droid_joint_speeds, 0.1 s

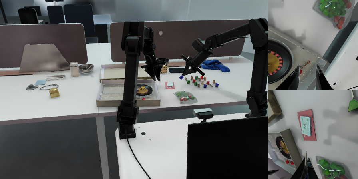R joints 22 98 71 -35 -25 53, 351 -75 94, 19 56 -81, -38 -72 -58, 4. L joints -26 110 97 -83 19 34, 282 107 114, -31 -26 -91, -78 -49 40, 29. Camera -619 366 559, 87 -13 -48, -15 -99 0

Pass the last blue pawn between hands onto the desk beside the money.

[-0.05, 0.25, 0.49, -0.64, 0.27, -0.51, 1.00, 0.14, -0.40, -0.55, 0.20, -0.30, 0.57, 0.68]
